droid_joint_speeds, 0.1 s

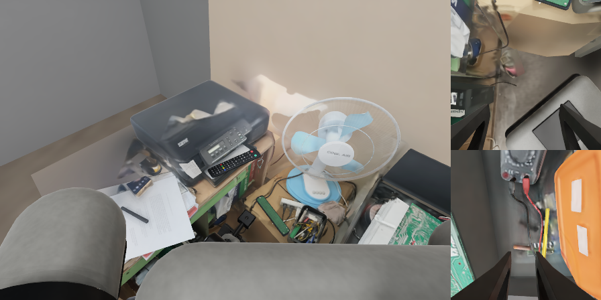R joints 34 29 73 -99 8 80 -52, 126 -612 151, 36 -9 -93, -76 -60 -24, 23. L joints 23 22 -35 -104 -10 43 -5, 344 5 8, 39 -31 -87, -64 -77 -1, 65. Torso joints 640. Base. Camera 58 59 769, 68 -1 -73, 1 -100 2

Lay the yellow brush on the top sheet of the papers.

[-0.19, 0.06, -0.07, 0.60, -0.04, -0.26, 0.06, 0.74, 0.00, 0.00, 0.00, 0.00, 0.00, 0.00, 0.00, 0.26, 0.000, 0.000, 0.000, 0.00]
